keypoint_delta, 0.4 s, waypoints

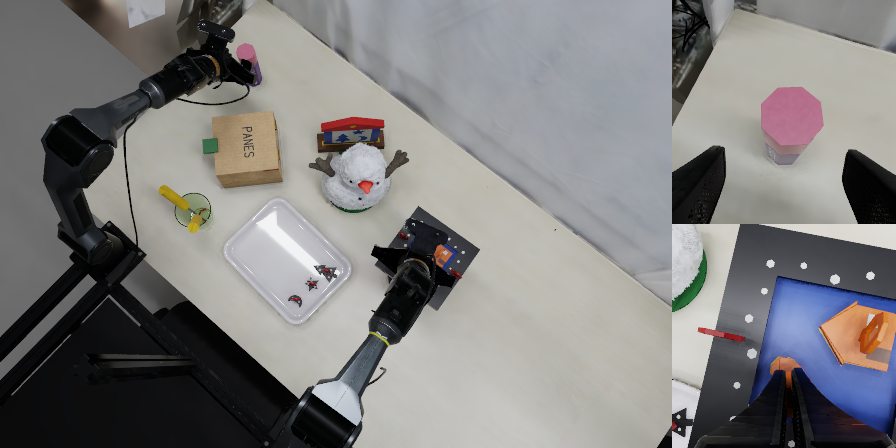R 157 1089 200, 15 91 38, 92 1 -39, 2. L -232 1127 665, 26 77 59, 91 0 -40, 70. Camera 1273, 0 97 24, 100 0 0

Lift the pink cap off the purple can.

R499498500492499504512499495 L523523522494501509480501498
